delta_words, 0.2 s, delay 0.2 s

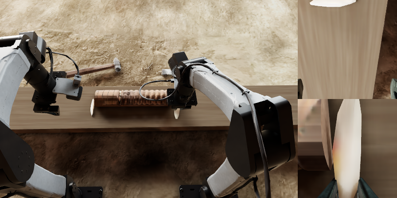R 136 623 309, 0 100 2, 100 0 3, 23. L -286 547 291, 2 100 1, 2 1 -100, 96. Camera 1015, 3 88 48, 100 -4 0

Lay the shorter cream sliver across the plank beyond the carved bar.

R down 12 near 4 tipnear 2 close 23 L right 0 tipaway 0 close 1
